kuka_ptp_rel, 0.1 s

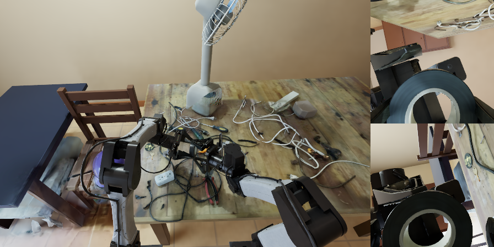R joints 21 82 28 42 -28 92, 340 -17 181, 65 74 -18, -21 -5 -98, 97. L joints -12 117 90 -63 71 -81, 346 -3 181, -19 -93 -33, 96 -25 15, 66. Camera -118 24 820, 70 0 -72, -3 -100 -2

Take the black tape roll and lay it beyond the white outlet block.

R: PTP_REL {A1 -1.90, A2 -1.64, A3 -1.01, A4 -1.04, A5 -1.87, A6 -0.43}
R: GRIP(97.9)
L: PTP_REL {A1 1.31, A2 -1.56, A3 -1.41, A4 1.64, A5 -4.59, A6 -0.01}
L: GRIP(60.3)
